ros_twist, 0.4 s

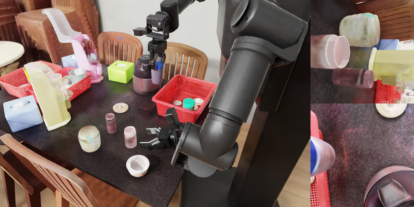R 297 -222 233, -1 0 -100, -46 -89 1, 59. L 309 100 55, 95 -12 -29, -13 -99 0, 79. Camera 169 759 700, 12 -81 -57, -99 -14 0

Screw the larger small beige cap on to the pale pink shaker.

right_twist: {linear: {x: -0.126, y: -0.059, z: 0.007}, angular: {x: -0.01, y: 0.01, z: 0.48}}
right_gripper: {position: 0.048}
left_twist: {linear: {x: 0.000, y: -0.003, z: -0.001}, angular: {x: 0.00, y: 0.00, z: -0.01}}
left_gripper: {position: 0.080}
